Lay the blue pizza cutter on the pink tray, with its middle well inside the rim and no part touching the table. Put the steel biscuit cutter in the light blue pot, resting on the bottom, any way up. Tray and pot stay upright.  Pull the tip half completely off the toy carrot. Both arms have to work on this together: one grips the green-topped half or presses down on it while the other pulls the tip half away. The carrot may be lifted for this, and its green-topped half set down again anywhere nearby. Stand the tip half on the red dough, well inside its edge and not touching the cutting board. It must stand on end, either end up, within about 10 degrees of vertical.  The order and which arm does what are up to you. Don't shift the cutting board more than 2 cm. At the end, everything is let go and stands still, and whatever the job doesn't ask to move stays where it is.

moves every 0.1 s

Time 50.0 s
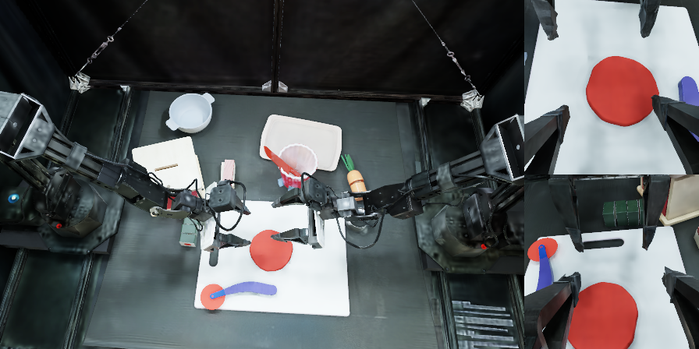C564 R507709322408539498503511599070 L494716319581558494501489401069

R494503491501498493490 L489497502503504505500
R488506482502496487490 L479495504505507510500
R481507472503494483494 L472489506507510512500
R478506468504493481500 L469487509508511513500
R477506468504493480500 L467488509509512514500
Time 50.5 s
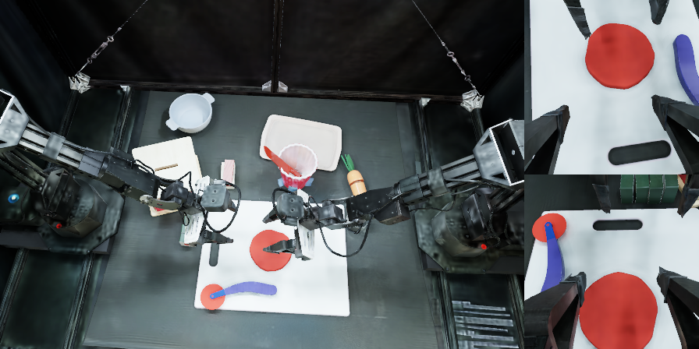C564 R502714314421560494498507600060 L483715320569572490487498401069

R477505467504493479500 L467488509509512514500
R477504468504494480500 L468487509509512514500
R477504468505494480500 L470486509509512514500
R477504468505494480500 L473484509509513513500
R476502468505494480500 L474484508508513512500
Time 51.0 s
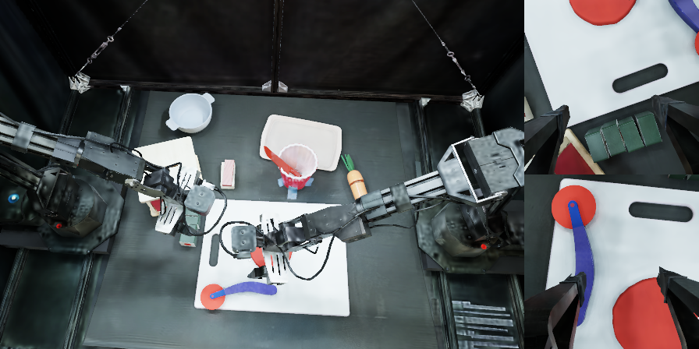C564 R493719300447584492490503599060 L467712324547588490466508406069

R476501468505494480500 L474483508508513512500
R476501467505494481500 L474484508508513513500
R479499470505495483500 L474484508508513513500
R482497473504496486500 L476485508507512512500
R487493483502498492500 L486487506504507507500
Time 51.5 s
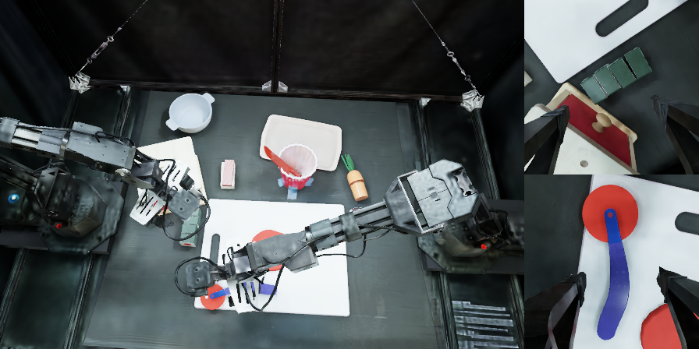C564 R485724288475597495483501598060 L454708328526596494445510417069

R492491491 L489488505503506506500
R494488497 L489489505504507506500
R494487498 L489489505504506506500
R495488498 L492490504503505505500
R494488498 L495491502502505503500
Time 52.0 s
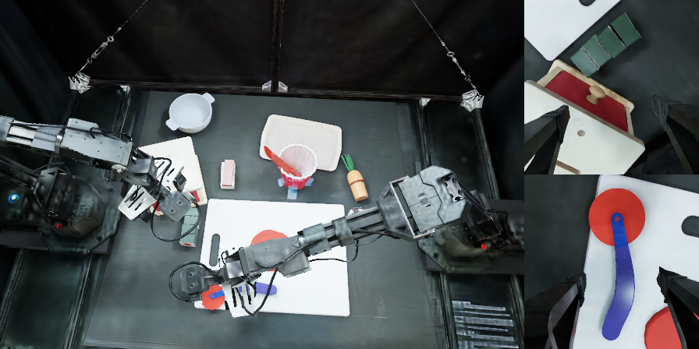C564 R484723287477597495482501598060 L447706330515599498436508424069

R496491498 L496491502502504503500
R497492499 L496491501501504502500
R498494499 L497492501501504502500
R499494499 L497492500501504502500
R499495499 L499493500501503502500
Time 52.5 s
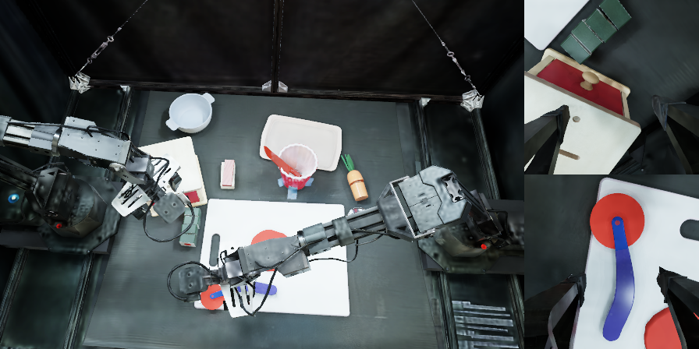C564 R483723287476597495482501598060 L443705331509600500431506428069

R499496499 L502493499
R500496500 L504494499
R500496500 L505495499
R500498500 L506495499
L506495499
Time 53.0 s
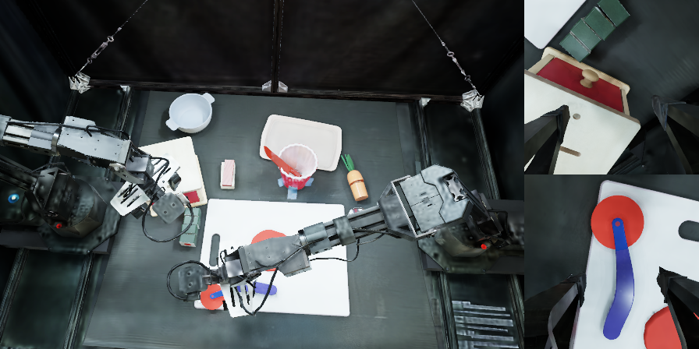C564 R483721287475597494482501598060 L443704331509600500430507428069

L504496499
L502498499
hold
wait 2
L513500500500497498500
L524500501499494496500
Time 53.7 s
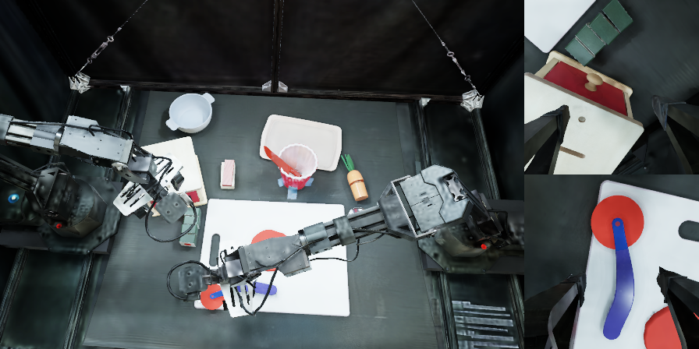C564 R483721287475597494482501598060 L446703331510599500431507428069

L535499502499492495500
L539500502499491495500
L541499503499490494500
L541499504499490494500
L541499505499490494500
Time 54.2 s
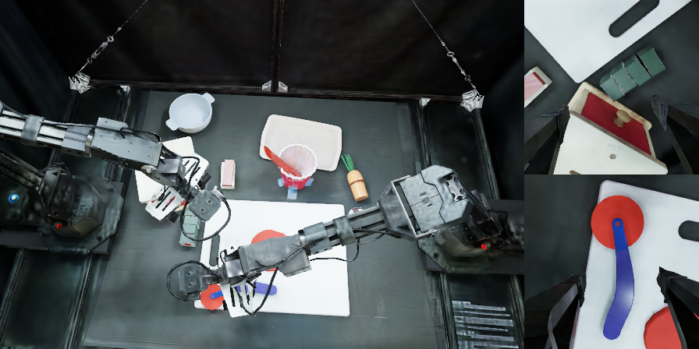C564 R483721287475597494482501598060 L463703329517598500440510420069

L541499506499490494500
L541499506499491493500
L541498506498491493500
L542498506498491493500
L542498507498490493500
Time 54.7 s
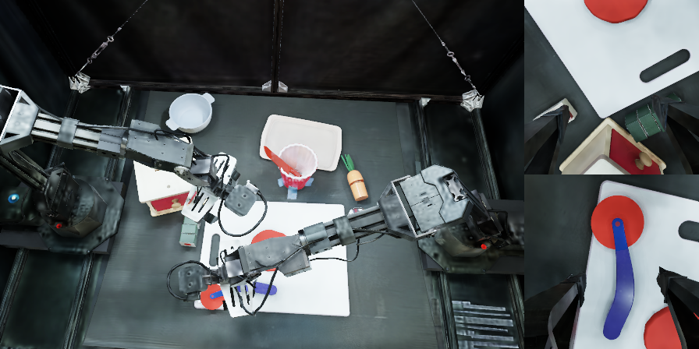C564 R483721287475597494482501598060 L481704329525597499451512414069

L541498506498490493500
L542498506498490493500
L542498506498491494500
L542498507498491493500
L541498507498491493500
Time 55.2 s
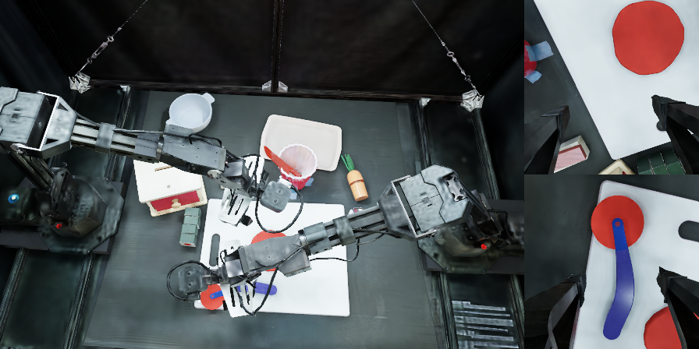C564 R483721287475597494482501598060 L499706329532595499463512408069

L541498508498491493500
L541498508498491493500
L542498508497491492500
L541499508497491492500
L542499508497491492500
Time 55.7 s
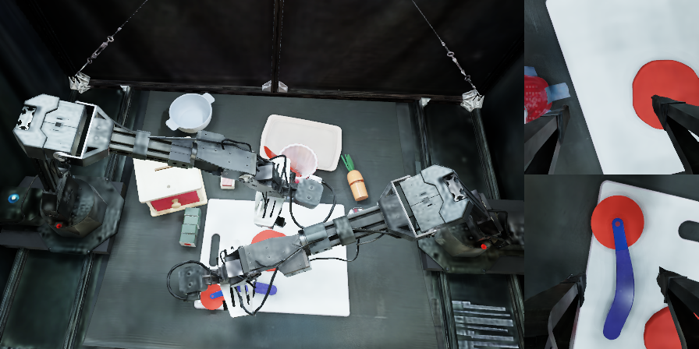C564 R483721287475597494482501598060 L517709329540592499474510404069

L542499508497492492500
L542499508497492492500
L541500508497492492500
L540500508497492492500
L540501508497492492500
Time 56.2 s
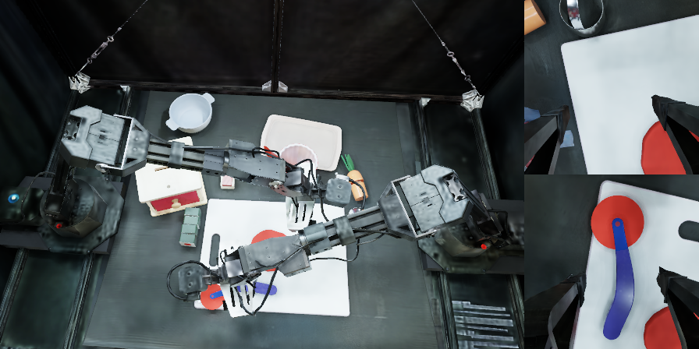C564 R483721287475597494482501598060 L535714328547589499484507402069

L538502508497492493500
L527497508498494494500
L523495508498495494500
L522494508499495494500
L522495509499495494500
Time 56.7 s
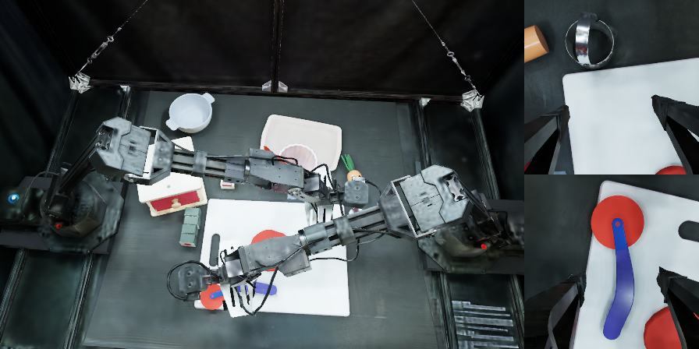C564 R483721287475597494482501598060 L545719328550586499491504400069

L519492508499496494500
L516490508499496495500
L514489509499496495500
L512488509499497495500
L511488509499497496500
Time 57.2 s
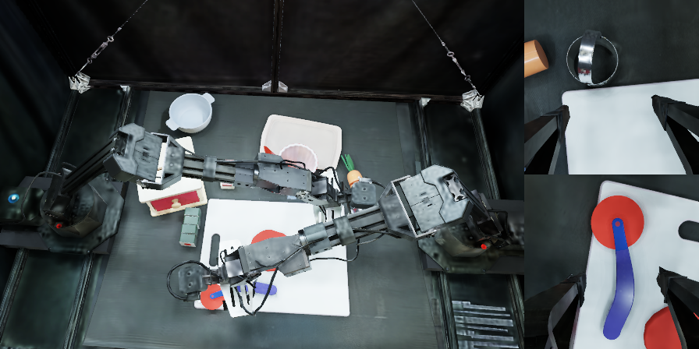C564 R483721287475597494482501598060 L551722328553585499494503400069

L512487508499497495500
L511488508499497496500
L509486508500497496500
L506485508500497496500
L504483508500498496500
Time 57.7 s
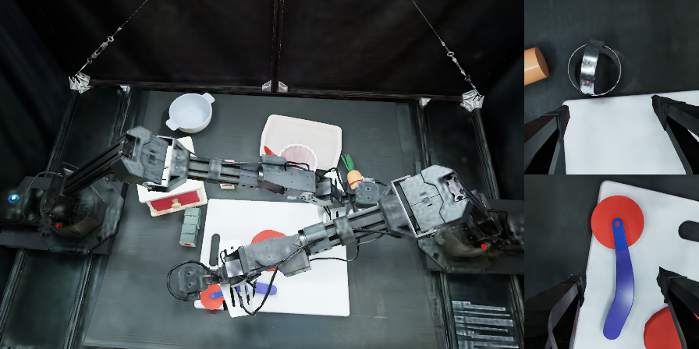C564 R483721287475597494482501598060 L553723328554584499496502400069

L504483507500498496500
L503483507500498497500
L503484507500498497500
L502485506
L502485505
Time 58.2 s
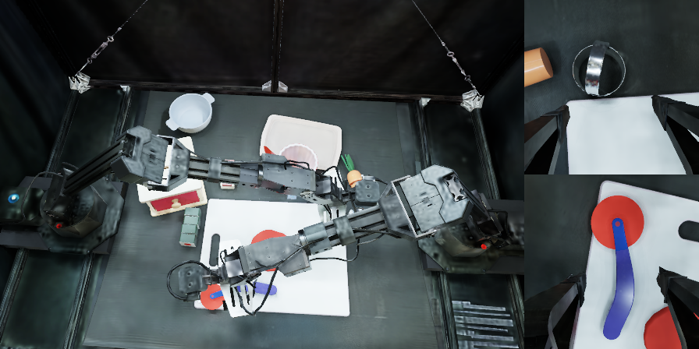C564 R483721287475597494482501598060 L553723329554584500497502400069

L502486503
L502489500
L501494499
L501497499
hold
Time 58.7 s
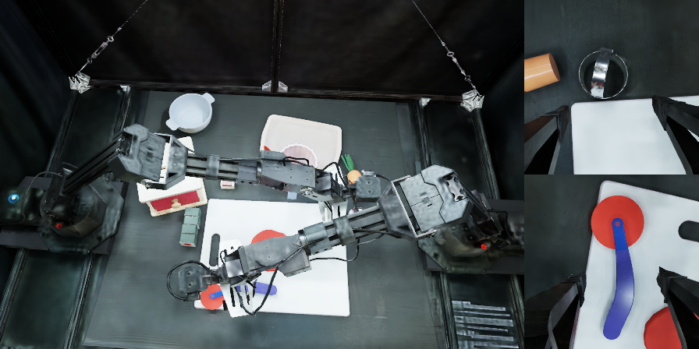C564 R483721287475597494482501598060 L554720330556583500498502400069

hold
hold
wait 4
R509507503500500500481 L503508502
R517514506500500500481 L505514503
R518519508500501500489 L510523503
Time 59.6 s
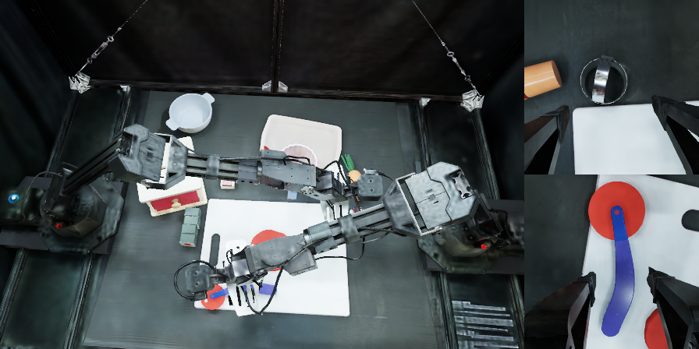C564 R487724288475597494482501598043 L556719330557582500498502400069

R515521508 L511532503
R511519506 L509531504
R507516504 L507528503
R503515504 L506526502
R501513503 L504526501
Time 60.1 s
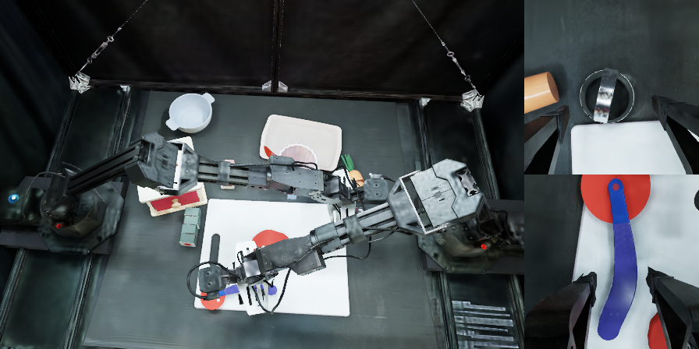C564 R490731289475597494482501598042 L560725330558582500498502400069

R501513504500502500500 L503523501
R501513504 L501522501
R499513503 L502520501
R497513503 L504519501
R496515502 L504520502
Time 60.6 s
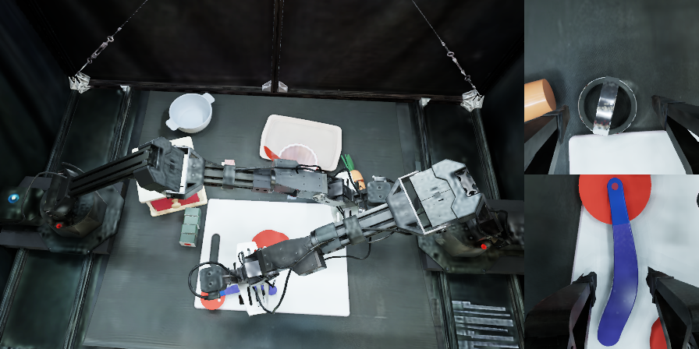C564 R490733289474596494483501598042 L563727330558582500498502400069

R495514502 L502519502
R495510502 L500516502
R496508502 L499515502
R497508503 L498515501
R497508503 L497515501
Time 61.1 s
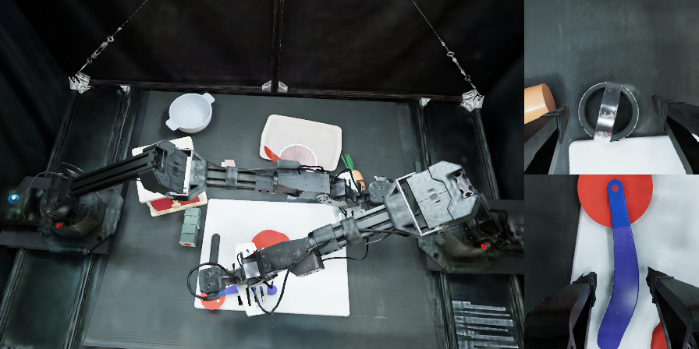C564 R490734289474597494483501598042 L564728330558582500498502400069

R497508503 L497516501
R498506503 L497515501
R499504501 L498513501
L499507501
L499504500
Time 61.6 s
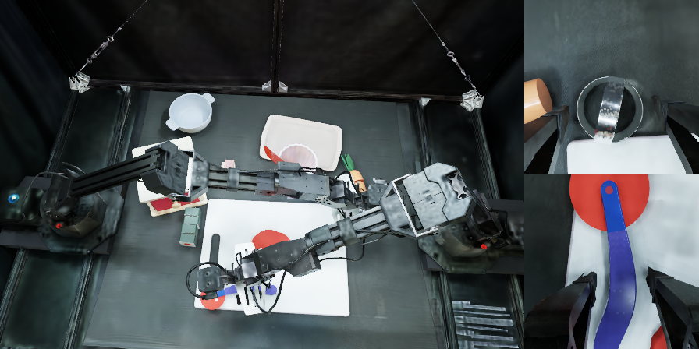C564 R489736289475597495484501599042 L563732331556583500498502400069

hold
hold
L500501500500500500460
L500501501500500500460
L500501499500500500460
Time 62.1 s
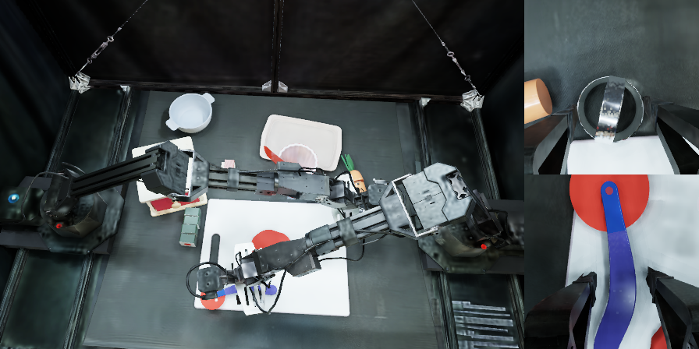C564 R489736289475597495484501599042 L563732331556583500498502400055

L500501500500500500460
L499489502500500500460
L498476501500500500460
L496464507
L494453512501500500490
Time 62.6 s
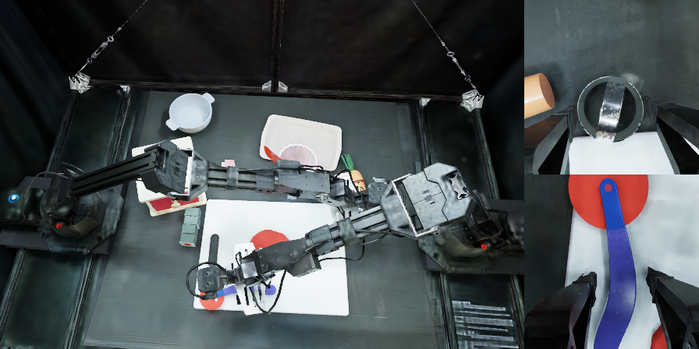C564 R489736289475597495484501599042 L561729332553585500497502400055

L492446518
L491445522501500499490
L488449524
L485455524501501500490
L484457524
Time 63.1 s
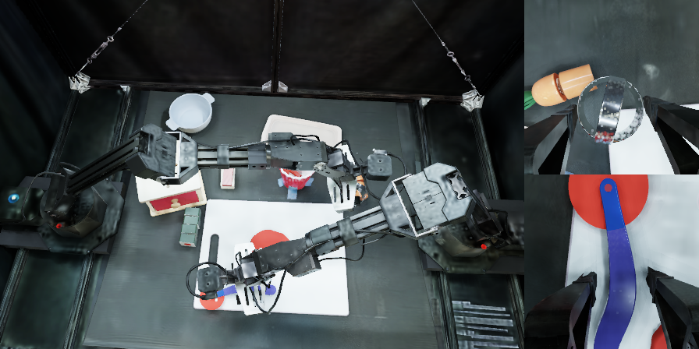C564 R489736289475597495484501599042 L557713342552585501496504400055

L483459524501501501490
R500500500500500500460 L482460524500501501490
R500500501500500500460 L482461523500502501490
R500500500500500500472 L481459524500502500490
R500499500500500500476 L479461525501502500490
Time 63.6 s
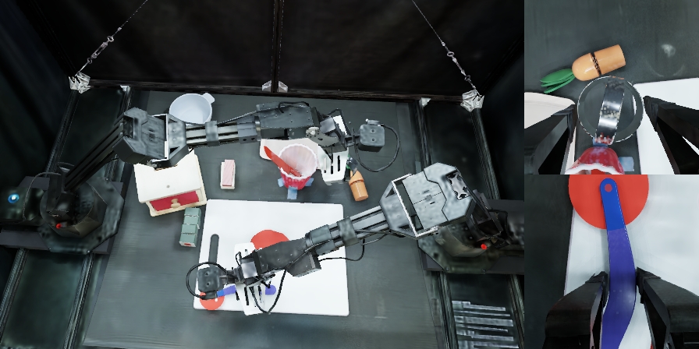C564 R489736289475597495484501599024 L550702353549587501493505400055

R500487502500500500476 L475465525
R500475503500499500476 L471472523500502501490
R498465511 L468478523500502502490
R495456517 L467481522500502502490
R494456526500499502490 L466485521500502501490
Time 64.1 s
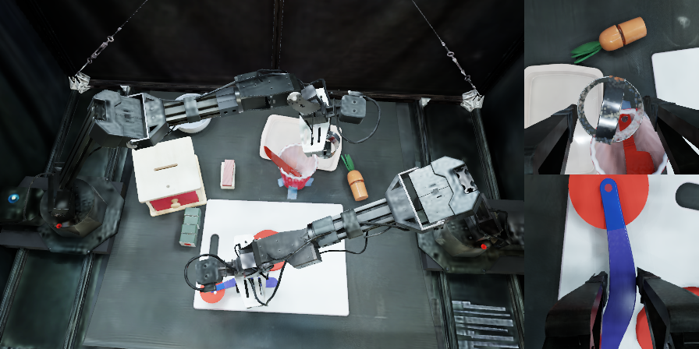C564 R490728294477597495483501599024 L538694365546589500490506401055

R494459530 L465487520500502501490
R494462532500498501490 L465490519499502501490
R494464534 L464493518
R495466534500498501490 L464495518499501501490
R495467535 L463496517
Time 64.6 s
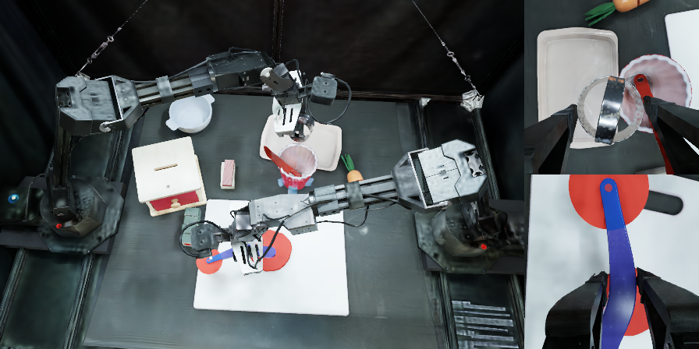C564 R489716308479598495481501598024 L524693375544590499486505401055

R495466534500497501490 L463498517
R494467535 L464500516499501500490
R495467534499498501490 L464502515
R495466534499498501490 L463504515499499501490
R496467534499497501490 L463505514
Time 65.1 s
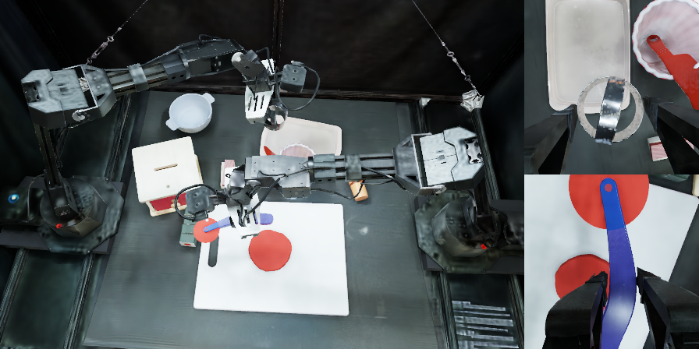C564 R487706324480598494478501597024 L508695384542591499485505401055

R496468534500497501490 L463506514
R496471535500496501490 L463508514498499501490
R496473534500496501490 L464508513
R498477535499496500490 L463509513498498501490
R499479535499496500490 L463510512498497500490
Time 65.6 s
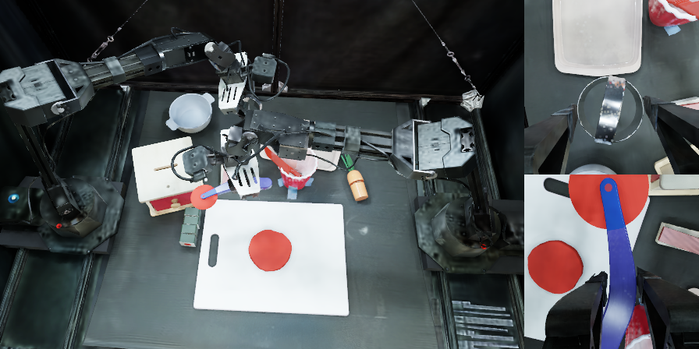C564 R486694340479598493472501596024 L493698392541591499486505401055

R499481535499495500490 L464511512498497500490
R500481536499495500490 L464512511498497500490
R502483536499495500490 L464512511498496500490
R503484537499495500490 L464513511498496500490
R505487538499494500490 L463514511498496500490
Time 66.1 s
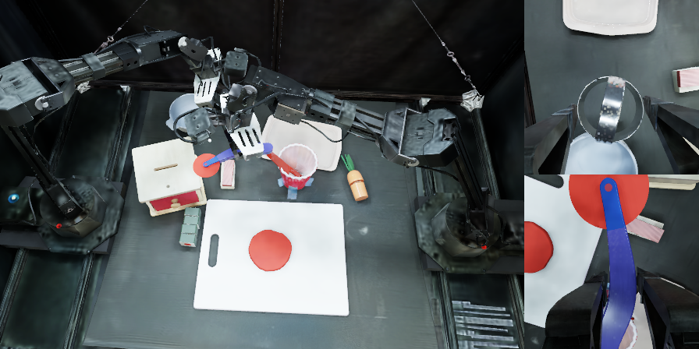C564 R487687356480598491465501594024 L478703399541591500491504401055

R507489538499494501490 L464514511498496500490
R511493538499494501490 L464514511498495500490
R513496538499494501490 L464514511498494500490
R516502535499495501490 L464515510498494500490
R519507534498496501490 L464515510498494499490
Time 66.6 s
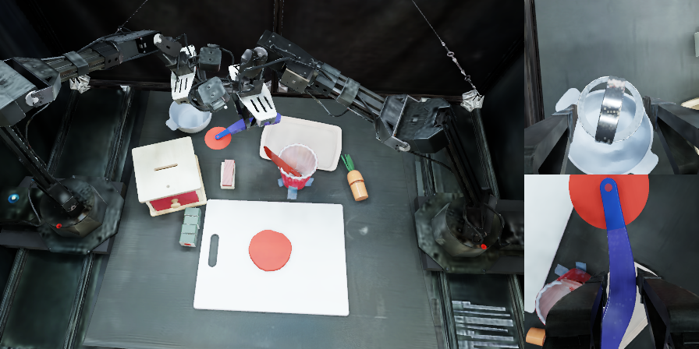C564 R493686374480597489458501591024 L462708407541591503498504400055

R523513529498497502490 L468514508498495499490
R526512525499499503490 L472512507497495499490
R527513519 L483508502497497500490
R528516515499500502490 L492506498
R527519511499501502490 L499505494
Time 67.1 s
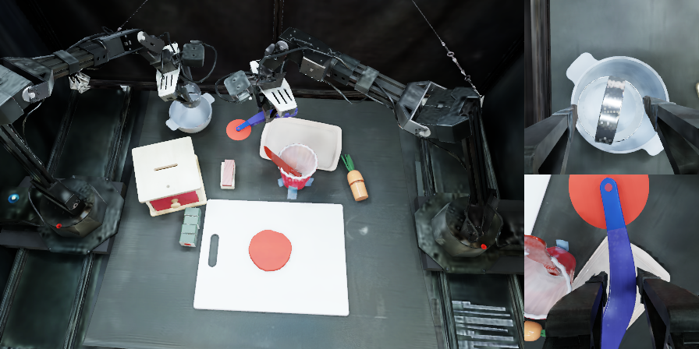C564 R504696384478597488457502590024 L454711411542591505503504400055

R528521510499502502490 L500505493
R528522509 L500505493
R528523508500502502490 L500505493
R528524508500503501490 L501503495
R528525508500503501490 L501502497
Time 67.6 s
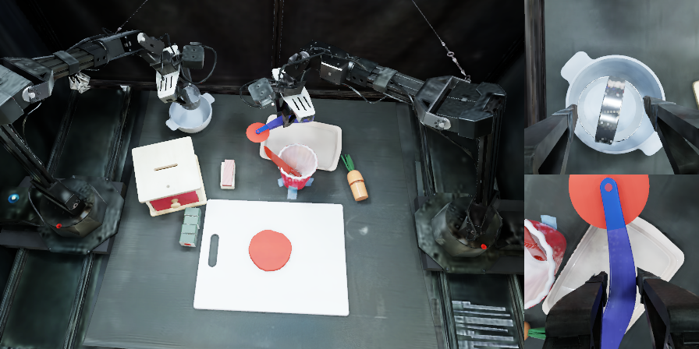C564 R514707389477597488461502592024 L453711410542591503503502400055

R528525507 L501501498
R528525508500502501490
R527526506500503501490
R527529504500503501490
R518518501
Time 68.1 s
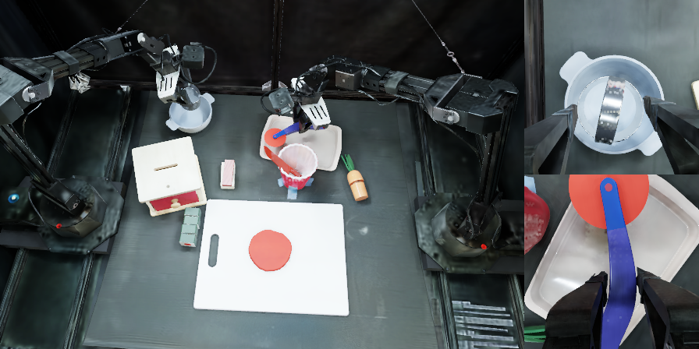C564 R526721393476597490465501594024 L453711410542591503503502400055

R514518500
R512520499500501500490
R512521499
R509522498
R506521497
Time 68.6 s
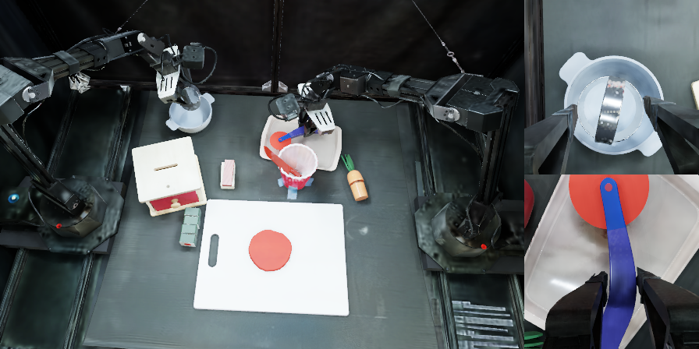C564 R530728394475596492467499594024 L454711410542591503503502400055

R505520496
R504518495
R504516496
R504514496
R503514496
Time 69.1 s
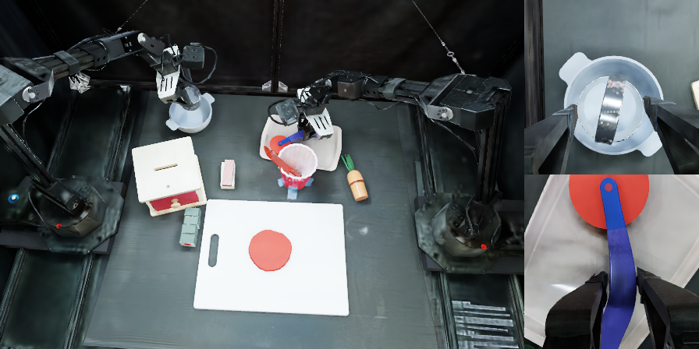C564 R530733394475596492467499594024 L454711410542591503503502400055

R501513497
R501512498
R500508498
R500504498
R500502499
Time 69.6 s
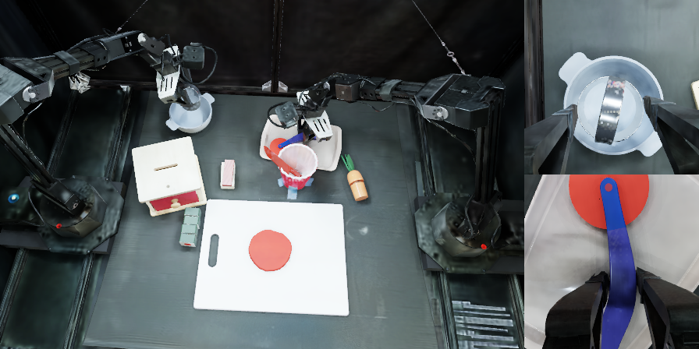C564 R530736394476597491467500594024 L454712410542591503503502400055

R500502499
R500502499
hold
hold
hold
R500501499500500500516
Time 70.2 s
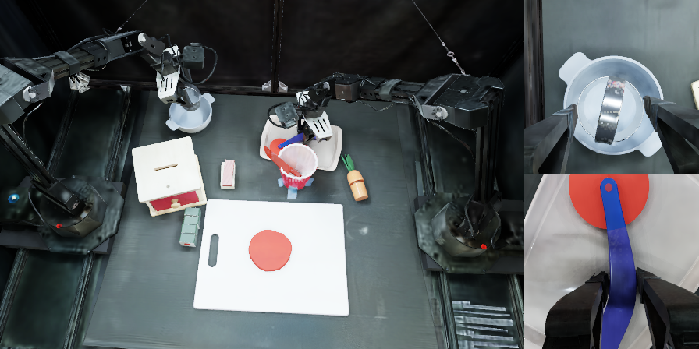C564 R530737394475597491466500594024 L454712410542591503503502400055

R500501499500500500516
R500501499500499500514
hold
hold
hold
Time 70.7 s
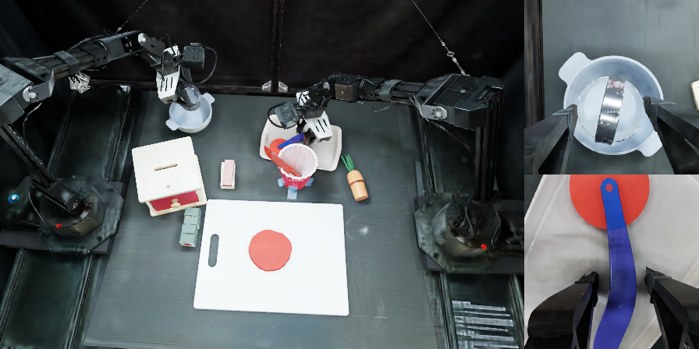C564 R530737394475596491466500594039 L454712410542591503503502400055

hold
R501488499
R502476498
R504463496501495500500
R506455495504491501500
R510456490505486501527
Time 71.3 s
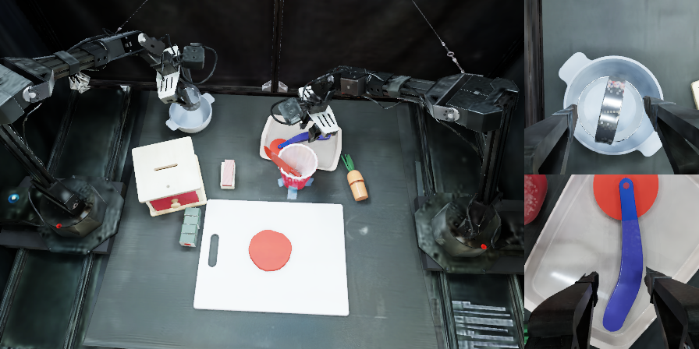C564 R532727392477597490459500591044 L454712410542591503503502400055

R515460485506482500527
R520471479506479498515
R520479477506478498500
R520487476505478498500
R520491476505478498500
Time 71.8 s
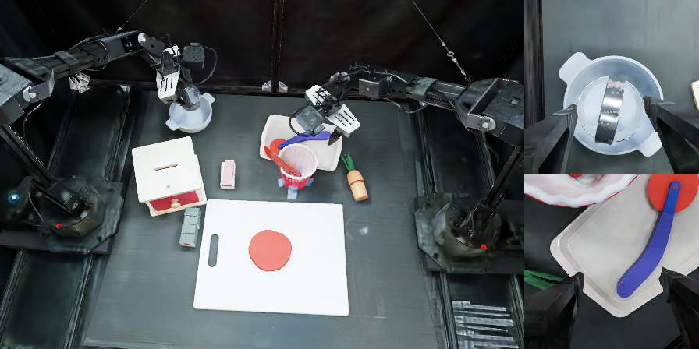C564 R540717384482598491433494574065 L454712410542591503503502400055

R521495476505478497500
R521498477505478497500
R521501477504478497500
R521502477504478497500
R521503477504478497500
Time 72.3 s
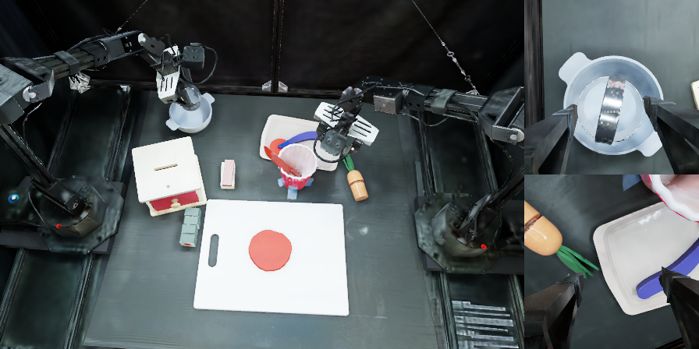C564 R549717375489599493412493547065 L454712410542591503503502400055

R521504477504477497500
R521506478504477497500
R521507479503477497500
R520508479503477496500
R520507480503479496500
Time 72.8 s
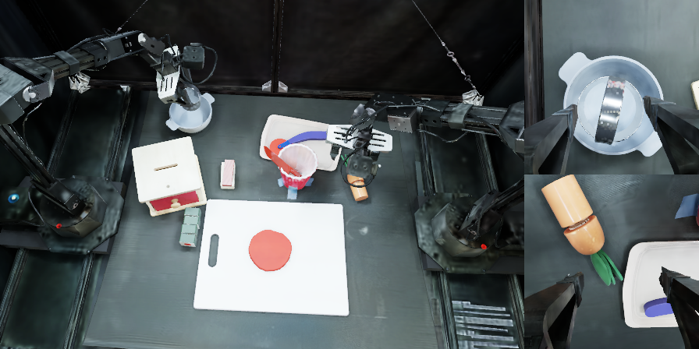C564 R557719366494600496401495514065 L454712410542591503503502400055

R514505485502486497500
R513506487501487498500
R512506488501487498500
R512505488501488497500
R510505489501490497500
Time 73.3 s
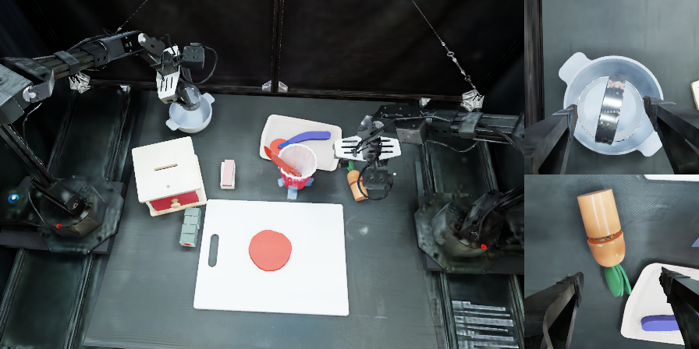C564 R561720361497600498400497496065 L454712410542591503503502400055

R508504492501493498500
R507504493501493498500
R508504493500493498500
R508505492500492498500
R509505491500491498500
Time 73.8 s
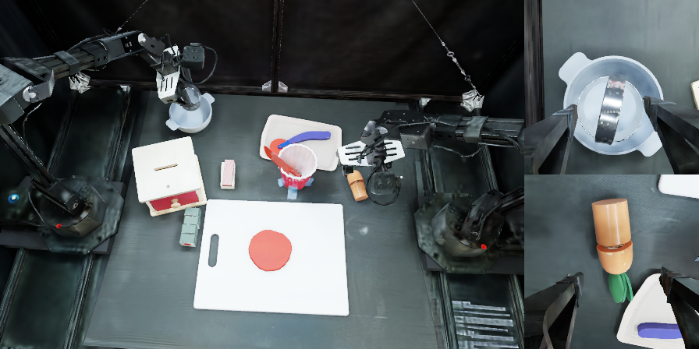C564 R563721359498600499401498486065 L454712410542591503503502400055

R508505492500493498500
R506504494500496498500
R504503497500498498500
R503503497
R503503497
R503503497
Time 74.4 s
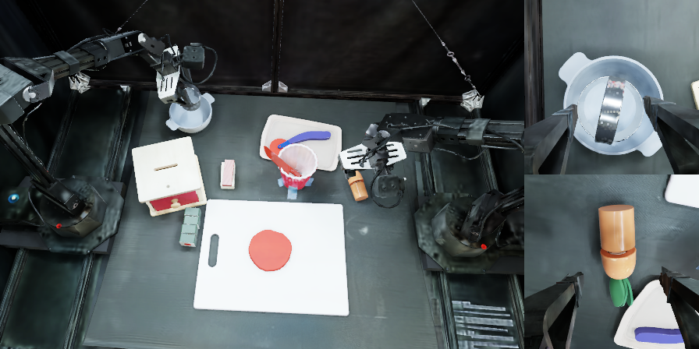C564 R564722358499600499402498482065 L454712410542591503503502400055

R503503498
R502502499
R502501499
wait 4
R500512503500498500495 L498511495
R501524505500497499495 L495520492
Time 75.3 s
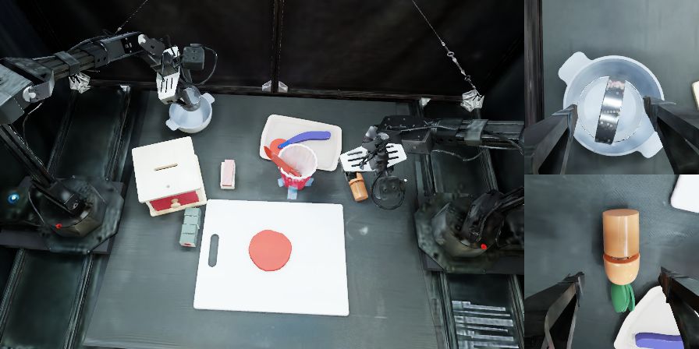C564 R564723357500600499402500480063 L454712410542591503503502400055

R500530506 L495529491
R500529505 L496530493
R500523505 L497526495
R500515504 L498523496
R499508504 L498519497
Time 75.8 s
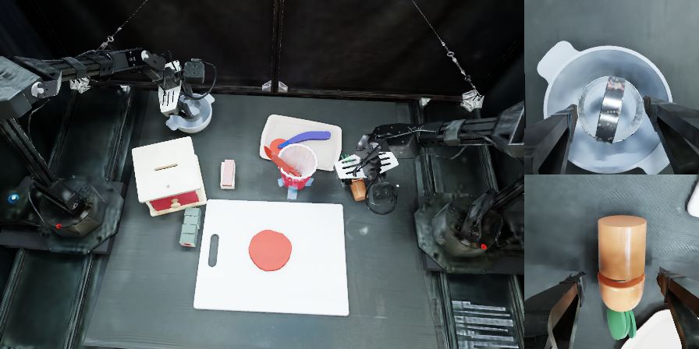C564 R564734358501600499403500477060 L452723408542591503503502400055

R499505504 L498516497
R499503504 L498513497
R499503504 L498512497
R498501505 L498510496
R498500505 L499509498
